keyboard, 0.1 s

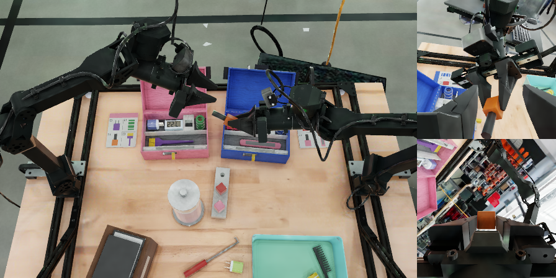R 53 762 398, -98 18 4, -15 -68 -72, 24. L -2 666 424, 91 38 -16, -7 -23 -97, 36. Camera 1033, -1 91 42, 100 1 0

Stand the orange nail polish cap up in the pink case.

R> d2 r15 w3 i9 e1 j4 x12 L> x1
